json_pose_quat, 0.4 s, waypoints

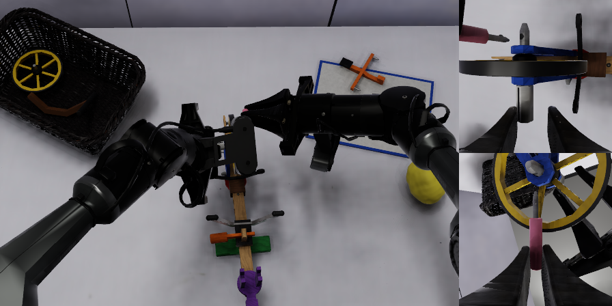R 419 -17 184, 16 92 -35, -93 26 26, 8. L 382 51 134, 45 -20 -87, -89 -10 -44, 23. Camera 28 14 931, 40 0 -92, 1 -100 0
{"right": {"position": [0.419, -0.017, 0.184], "rotation": [0.380, -0.435, 0.698, 0.423], "gripper": 0.008}, "left": {"position": [0.382, 0.051, 0.134], "rotation": [0.084, -0.703, 0.664, -0.238], "gripper": 0.023}}

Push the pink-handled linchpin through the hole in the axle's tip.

{"right": {"position": [0.417, -0.020, 0.179], "rotation": [0.374, -0.441, 0.700, 0.419], "gripper": 0.000}, "left": {"position": [0.393, 0.049, 0.127], "rotation": [0.087, -0.702, 0.661, -0.250], "gripper": 0.024}}
